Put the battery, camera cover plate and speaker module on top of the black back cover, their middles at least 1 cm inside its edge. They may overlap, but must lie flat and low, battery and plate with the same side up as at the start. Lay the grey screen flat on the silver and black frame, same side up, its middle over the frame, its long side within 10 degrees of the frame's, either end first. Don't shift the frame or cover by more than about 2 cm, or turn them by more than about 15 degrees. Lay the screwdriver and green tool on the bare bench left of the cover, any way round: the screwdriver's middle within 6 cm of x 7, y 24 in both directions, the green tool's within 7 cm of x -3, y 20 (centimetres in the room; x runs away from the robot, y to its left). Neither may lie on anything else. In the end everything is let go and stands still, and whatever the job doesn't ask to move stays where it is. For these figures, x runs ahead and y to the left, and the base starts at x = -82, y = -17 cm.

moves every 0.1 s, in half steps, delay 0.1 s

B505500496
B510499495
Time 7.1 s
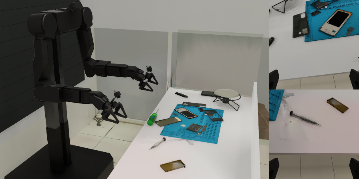C520 R483672604576553462465485408099e371648640 L531671727582552475462515409099e425649778

B515499494
B519499493
B520498493
B520498493
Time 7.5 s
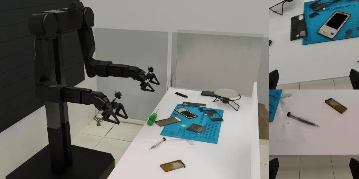C520 R484672601575553461464485408099e373648639 L534671724582552474461515409099e428649776

B520498493
B520498493
B520498493
B520498493
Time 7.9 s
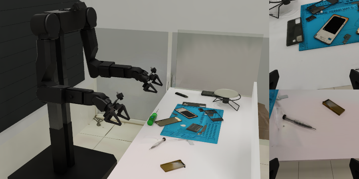C520 R487672598575553460462485409099e376648637 L538671720581552473460515410099e433649773

B520498493
B520498493
B520497493
B520497493
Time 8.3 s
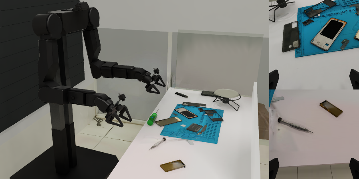C520 R489672594574553459461485409099e379648635 L543671715581552472459515410099e438649770

B520497493
B520498493
B520498493
B520498493
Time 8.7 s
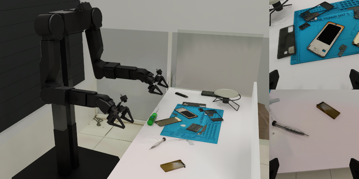C520 R492672590574553458460485410099e382648632 L547671710580552470457515411099e443649767

B520498493
B520498492
B520498492
B520498493
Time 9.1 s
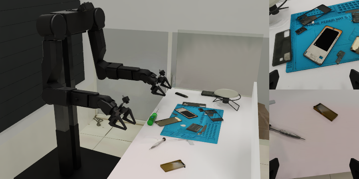C520 R494672586573553457458485410099e385648630 L551671706580552469456515412099e448649764

B520498493
B521498493
B521498493
B521498493
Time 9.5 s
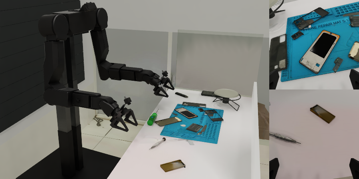C520 R496672582572553456457485411099e388648628 L555671701579552468455515412099e453649760

B520498493
B520497493
B520497493
B520497493
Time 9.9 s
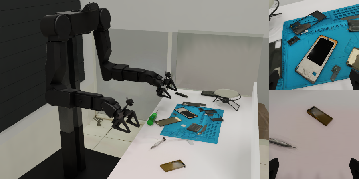C520 R499672578572553455456485412099e391648625 L559671696579552467453515413099e458649757

B520498493
B520498493
B520498493
B520498493
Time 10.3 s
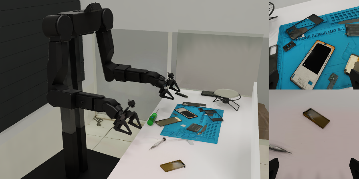C520 R501672573571553454454485412099e393648622 L563671691578552466452515414099e463649753

B520498493
B520498493
B520498493
B520498493
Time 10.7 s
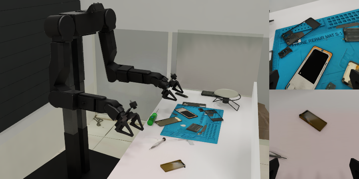C520 R503672569570553453453485413099e396648620 L567671686578552465451515414099e467649750

B520498492
B520498492
B521498493
B521498493
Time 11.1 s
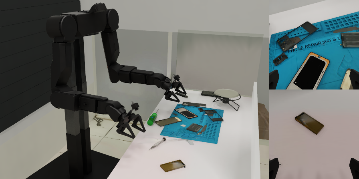C520 R505672565570553452452485414099e399648617 L570671680577552463450515415099e472649746

B521498493
B520498493
B520498493
B520498493
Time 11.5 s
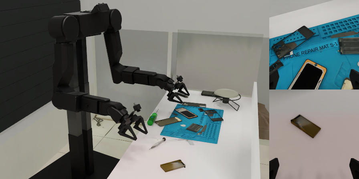C520 R507672561569553451450485414099e402648615 L574671675577552462448515416099e477649742

B520498493
B520497493
B520497493
B520498493
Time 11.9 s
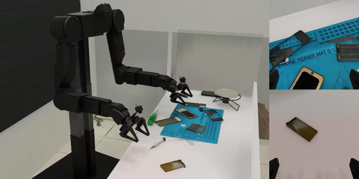C520 R509672557568553450449485415099e405648612 L578671670576552461447515417099e481649738

B520498493
B520498493
B520498493
B520498493
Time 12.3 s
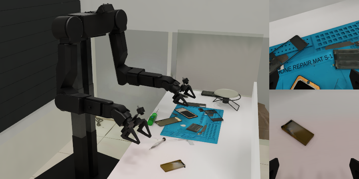C520 R511672553568553449448485416099e407648609 L581671665576552460446515417099e486649735

B520498493
B521498493
B521498493
B521498493
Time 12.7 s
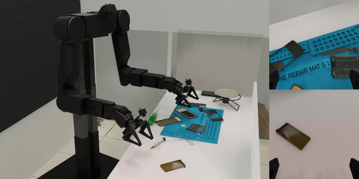C520 R512672548567553448447485417099e410648607 L585671660575552459445515418099e490649731

B520498492
B520498492
B520498493
B520498493
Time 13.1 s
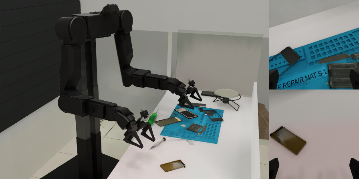C520 R514672544566553447445485418099e413648604 L588671654574552458443515419099e495649727

B520498493
B520498493
B520498493
B520498493
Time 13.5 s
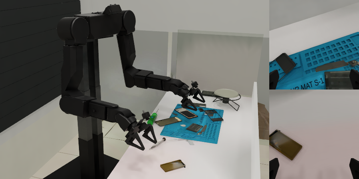C520 R516672540565553446444485418099e415648601 L591671649574552457442515420099e499649723

B521498493
B521498493
B521498493
B520498493
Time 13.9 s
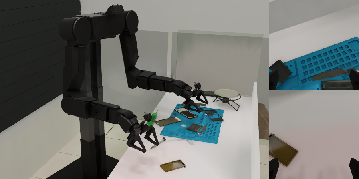C520 R517672535564553445443485419099e418648598 L594671643573552456441515421099e503649718

B515498495
B510498497
B505499498
hold
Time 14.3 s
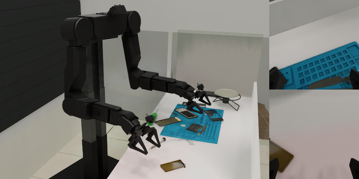C520 R519672532564553444442485420099e420648596 L597671639573552455440515421099e507649715

hold
hold
hold
L493506507504502505460
L486510518509506509460
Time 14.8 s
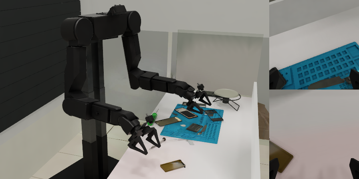C520 R519672532564553444442485420099e420648595 L597672639572553455440515422092e507649716

L473514537515510514460
L465516557520514518471
L461514563521514519487
L463512561523514521500
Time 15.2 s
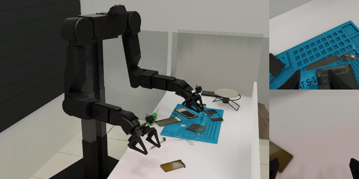C520 R519672531564553444442485420099e420648595 L590677645560567456431515429037e507648722

L462508557521514519500
L465510560523512518500
L463514561524512520500
L462514560523512521500
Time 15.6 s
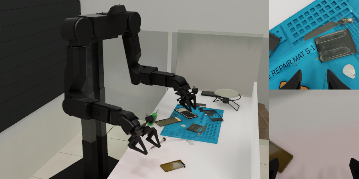C520 R519672531564553444442485420099e420648595 L581681656542583464422513439035e508645731

L465514560523512521500
L462516560524512520500
L462516560524512520500
L458516558523512521500
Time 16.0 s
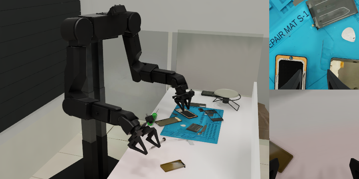C520 R519672531564553444442485420099e420648595 L572686667524594476416508447035e509642738

L462516557524510520500
L465518550523510518500
L475514533515508514500e525476531
L480518530513504511500e528474532
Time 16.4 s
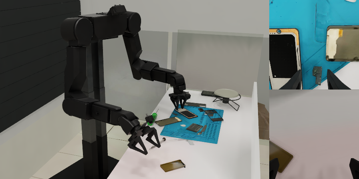C520 R519672531564553444442485420099e420648595 L565688676509599488412503453035e510639743

L484520536516506508500
L480520527511504509500
L480522524510502507500
L483522525510502507500e524478522
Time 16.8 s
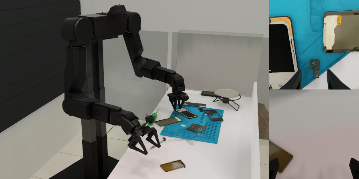C520 R519672531564553444442485420099e420648595 L562690680505600495410502456035e514636747

L491516521508502507500e532474524
L502516523508504501500
L505516511
L502518506
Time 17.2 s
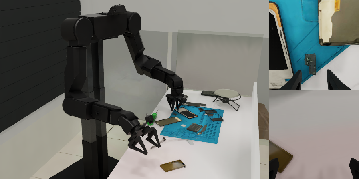C520 R519672531564553444442485420099e420648595 L559693682501600498409500458035e517633750

L499520506e524486505
L499516506e525486507
L504506512506504501500
L510502507
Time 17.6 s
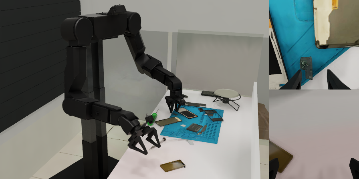C520 R519672531564553444442485420099e420648595 L558696682500600498409500458035e519631750

L509500506
L509502509
L508502507
L508500507
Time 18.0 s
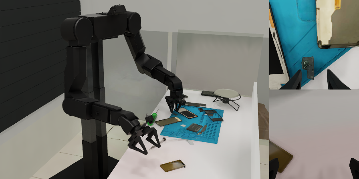C520 R519672531564553444442485420099e420648595 L558696683500600499409500458035e519631750

L505500504
hold
hold
hold
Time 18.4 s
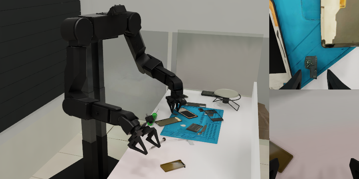C520 R519672531564553444442485420099e420648595 L559696683501600499409500458035e520631750

hold
L506500501
L508502501501502502500
L507512502
L504522502e520490500
L497526502e518490501
L496522505
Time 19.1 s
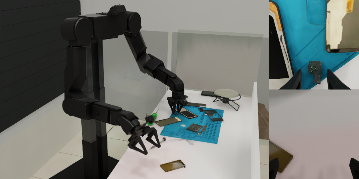C520 R519672531564553444442485420099e420648595 L561698683500600499409500458035e522630750

L498518501
L496516498
L495512496
L493512498e512494499
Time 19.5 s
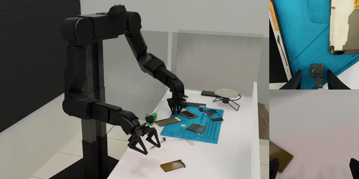C520 R519672531564553444442485420099e420648595 L561700684500600499409500458035e524629750

L493512497500500503472e512494499
L494512499500500500472
L491512501501498502484
L490510500501500502490
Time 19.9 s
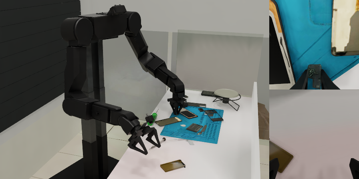C520 R519672532564553444442485420099e420648595 L562700684501600499409500458018e526628750

L492510499501500502490
L492510499501500502490
L490498500
L490486500
L499462506498492501490
L505444514497486500490
L525452534498476497490e508464539
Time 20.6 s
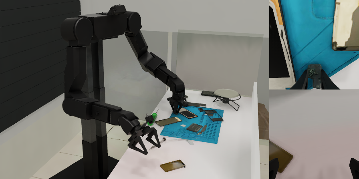C520 R519672531564553444442485420099e420648595 L561698686498600501411499454018e525627751

L536470546496468495490e511462539
L539486561502468496490
L527496557498464501490
L531500556498462501490
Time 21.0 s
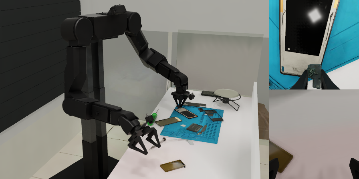C520 R519672531564553444442485420099e420648595 L568692694500600500424500434018e526622758

L537502567502460499490e499478523
L538502569502460499490e504476522
L539500573504464499490
L535502566503462500490
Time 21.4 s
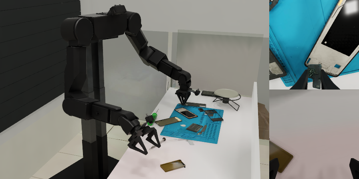C520 R519672531564553444442485420099e420648595 L576692706500600499446499416018e525619761

L530504558501464502490
L519504543501474502490
L513512535501482502490e507488507
L510516527500484500490e511488505
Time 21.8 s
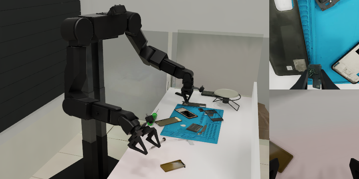C520 R519672531564553444442485420099e420648595 L582692715500600498466498406018e525618762

L515514534504488499490
L510512520501490502490
L511508512500490500490
L507504502499494498490
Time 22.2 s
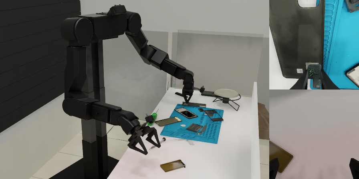C520 R519672531564553444442485420099e420648595 L584695720500600500474500403018e526617763

L503508498
L502512496
L499516496e508500494
L496518491e508502494
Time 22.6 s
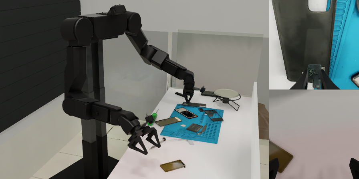C520 R519672531564553444442485420099e420648595 L586696722501600500476500403018e526617762

L495512494
L499506496
L500502493
L500502493
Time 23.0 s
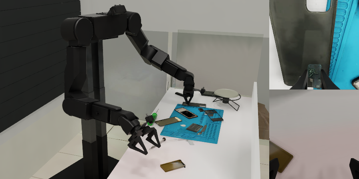C520 R519672531564553444442485420099e420648595 L585698722501600500477500403018e527617762

L498502494
L498502494
L498500494
L498500494
L499500496
L501498494
L500498497
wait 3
L500502500500498500514
L500502500500498500511
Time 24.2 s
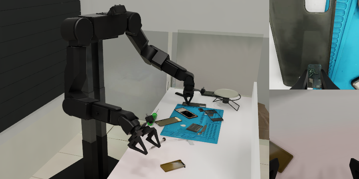C520 R519672531564553444442485420099e420648595 L585698721501600500477500403018e527617762

L499500498500500500508
hold
hold
hold
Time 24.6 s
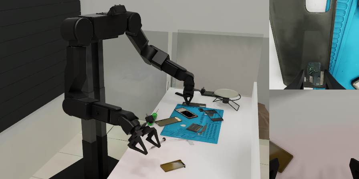C520 R519672531564553444442485420099e420648595 L585698721501600500477500403027e527617762

L500490500
L500478500
L509468489500516500500
L517462480499532498500
L530470483502538496515
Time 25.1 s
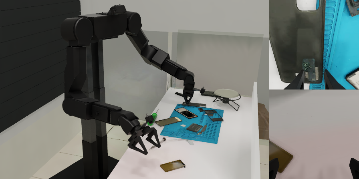C520 R519672531564553444442485420099e420648595 L585696720499600499471499404027e528616762

L532482476502540496515
L531494478502538499509
L529498489504536499500
L533500501506534498500
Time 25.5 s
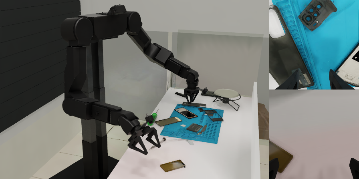C520 R519672531564553444442485420099e420648595 L589692711499600496443496418041e534613760

L532498496506534498500
L532500496506534498500
L532498494504536499500
L532498496504534499500
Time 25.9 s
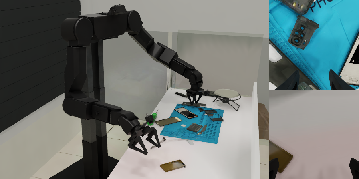C520 R519672531564553444442485420099e420648595 L593692706499600497422497437041e541611756

L535498497505534496500
L532500496506534498500
L530502493504534499500
L522502499503518500500
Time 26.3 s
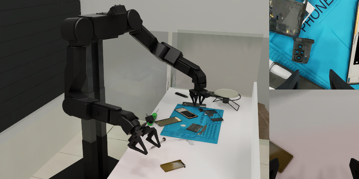C520 R519672531564553444442485420099e420648595 L598692702500600498408499462041e547609750

L516510501503512500500
L509518496503518500500
L510516490501518502500
L509512489501512502500
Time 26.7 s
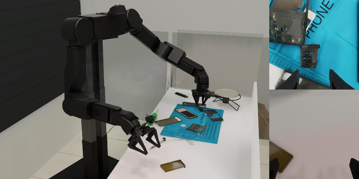C520 R519672531564553444442485420099e420648595 L601693701500600499403500475041e551608747

L506516498
L501520502503502500500
L498522501
L498520501
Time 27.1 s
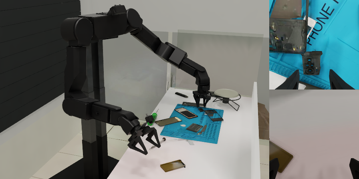C520 R519672531564553444442485420099e420648595 L602695700500600499402500479041e553608744

L500514500
L500508500
L500504500
hold
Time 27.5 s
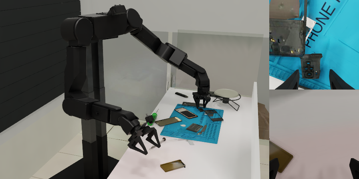C520 R519672531564553444442485420099e420648595 L602696700500600500402500479041e553609743

L500504500
L500504500
L500504500
hold
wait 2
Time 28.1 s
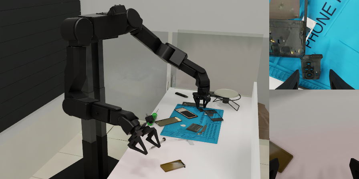C520 R519672531564553444442485420099e420648595 L602697700500600500402500479041e553609742

hold
L500510500
L501520502497498500500
L498522501
L498520504
L500514503
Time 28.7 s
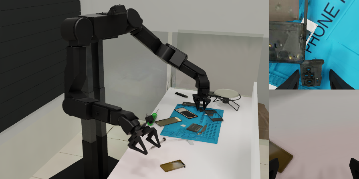C520 R519672531564553444442485420099e420648595 L603700700500600498402500479041e553610741

L500514503
L497514502
L497514502
L495514504501498502476
